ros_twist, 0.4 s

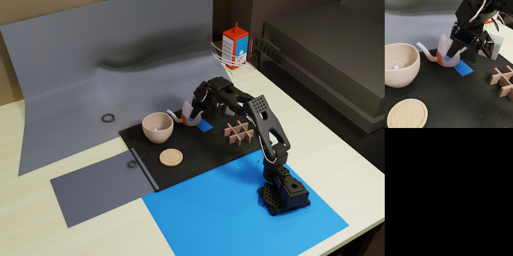R 334 110 49, 56 17 -81, 75 -51 41, 52. Camera -517 393 758, 71 -23 -66, -31 -95 0

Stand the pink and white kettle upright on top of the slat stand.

twist: {linear: {x: -0.006, y: -0.004, z: 0.034}, angular: {x: -0.03, y: 0.10, z: 0.02}}
gripper: {position: 0.034}
